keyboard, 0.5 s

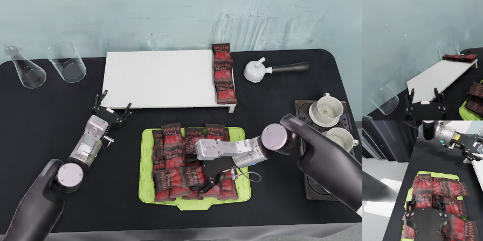R 22 789 220, -75 66 -11, -15 0 99, 69. L -207 751 428, 34 12 93, 86 36 -36, 69. Camera 862, -2 90 44, 100 2 0

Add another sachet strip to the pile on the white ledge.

R> f2 w1 x52
